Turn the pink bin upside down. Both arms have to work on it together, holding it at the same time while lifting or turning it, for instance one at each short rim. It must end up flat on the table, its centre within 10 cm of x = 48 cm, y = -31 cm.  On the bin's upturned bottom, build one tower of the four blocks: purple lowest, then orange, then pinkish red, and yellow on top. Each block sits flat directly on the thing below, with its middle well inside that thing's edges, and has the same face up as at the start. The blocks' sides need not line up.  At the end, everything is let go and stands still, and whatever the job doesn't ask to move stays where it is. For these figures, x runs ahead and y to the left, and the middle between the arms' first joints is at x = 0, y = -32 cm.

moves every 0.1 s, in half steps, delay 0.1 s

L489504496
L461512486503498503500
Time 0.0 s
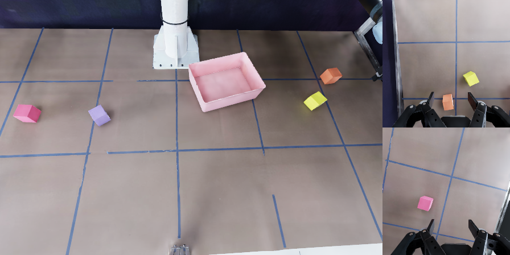C564 R294650339494600503405495470088 L706644381500600508400501495088

L416526473506494508500
L359542461512490512500
L299560454516488517500
L243576460524484520500
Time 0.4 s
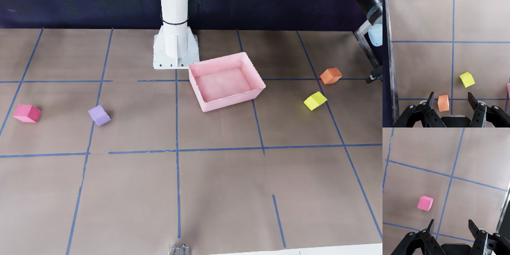C564 R294650339494600503405495470088 L695648378497599511400498492088

L286564473521486517500
L253572489525484518500
L226576511532482519500
L276560516526486515500
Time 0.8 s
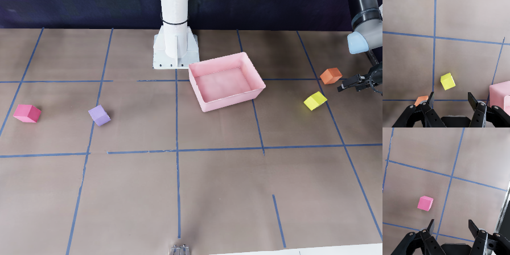C564 R294650339494600503405495470088 L667657374488597520402491484088

L245566540533484516500
L228564565539484516500
L280550560533488512500
L265548582538486512500
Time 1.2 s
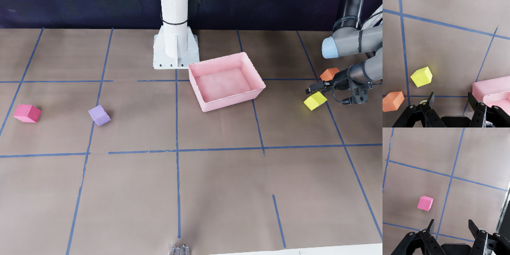C564 R294650339494600503405495470088 L640664378481593531403488477088

L268542598541486509500
L273538609543486508500
L294530608539488505500
L341520590532492504500
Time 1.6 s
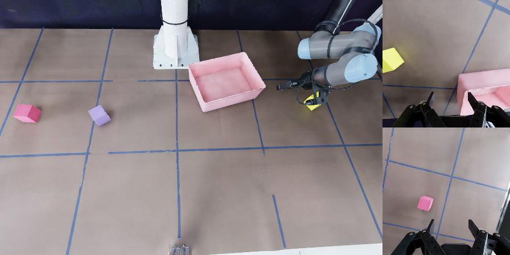C564 R294650339494600503405495470088 L610670390475585546406489469088

L394510563520496502500
L436504538513498501500
L466500521507498501500
L482500510
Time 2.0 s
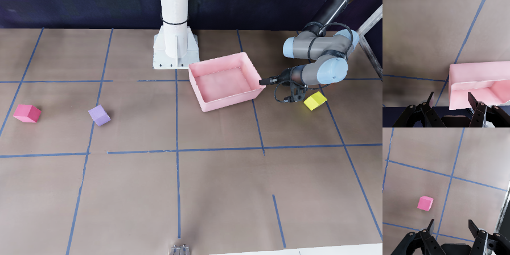C564 R294650339494600503405495470088 L598672397473581552406491466088

L491500504
L494498502
hold
hold
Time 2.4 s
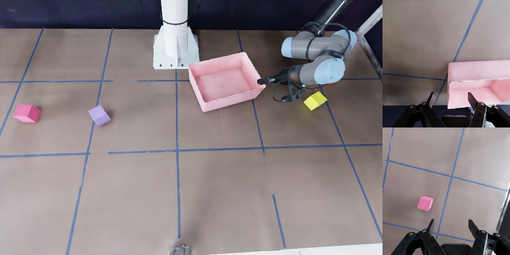C564 R294650339494600503405495470088 L596672398472580553407491465088

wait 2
R508502492
R530506474504500498500
R567514443506498499500
R616522411512498497500
R671532381516498497500
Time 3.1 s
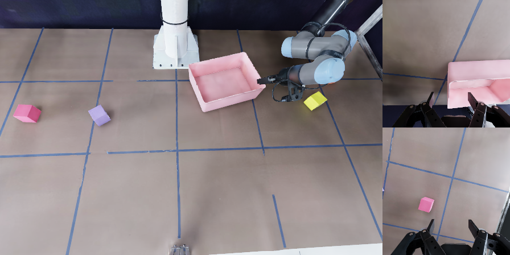C564 R297650336494600504405496469088 L596671398472580553407491465088

R732538361521498498500
R696532389517498499500
R744536388519498498500
R687526424514498498500
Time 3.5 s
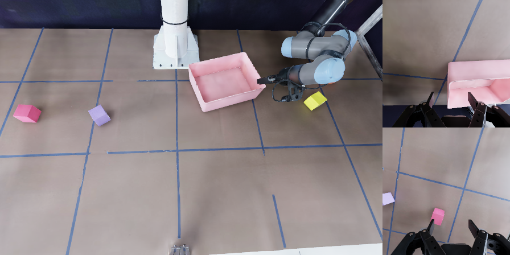C564 R319654322495599511405499468088 L596671398472580553407491465088

R746532420519498498500
R693524443514498498500
R764528445520498500500
R708520462515498500500
